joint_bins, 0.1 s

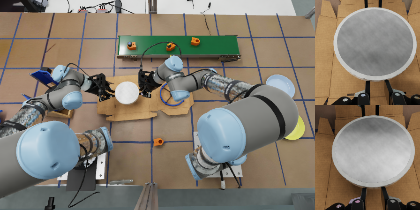R joints 110 -79 128 -149 -58 -70, 349 52 83, -3 53 -85, 100 6 0, 24. L joints -70 -80 -146 -53 61 109, 337 217 82, 4 -53 -84, -100 -7 0, 25. Camera -30 -29 987, 31 -1 -95, -1 -100 1

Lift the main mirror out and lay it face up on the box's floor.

127 128 129 127 128 126 70 128 128 127 130 127 127 70
